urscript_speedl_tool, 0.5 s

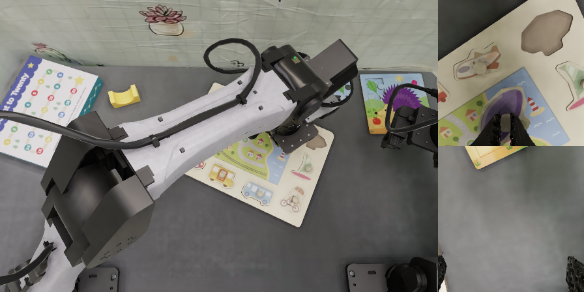R 346 518 148, -1 100 2, 92 1 -39, 93. L 132 565 199, 19 98 8, 53 -3 -85, 10. Camera 627, 1 96 29, 100 -1 0

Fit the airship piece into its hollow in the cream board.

speedl(in_tool([0.000, 0.001, -0.001, 0.00, 0.00, 0.00]), a=5) # right
rq_move(0) # right
speedl(in_tool([0.068, 0.013, 0.037, -0.05, 0.13, 0.44]), a=5) # left
rq_move(255) # left
